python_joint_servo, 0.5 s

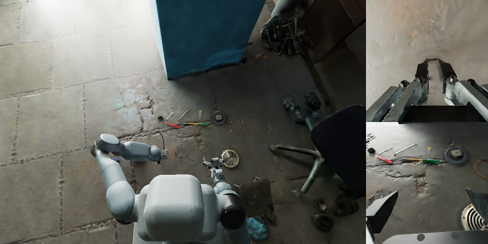R joints -115 72 28 122 11 -13 3, 296 -216 228, 80 11 -59, 14 -99 2, 101. L joints -3 -58 104 -90 -65 37 -6, 287 168 24, 0 -1 -100, -97 -23 0, 14. Camera 77 -24 1554, 33 0 -94, 0 -100 0
right.servo_j([-2.004, 1.261, 0.483, 2.136, 0.198, -0.231, 0.060])
right.gripper.move(0.101)
left.servo_j([-0.055, -1.018, 1.822, -1.562, -1.141, 0.638, -0.113])
left.gripper.move(0.014)

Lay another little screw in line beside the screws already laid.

left.servo_j([-0.132, -1.137, 2.004, -1.523, -1.033, 0.536, -0.021])
left.gripper.move(0.010)
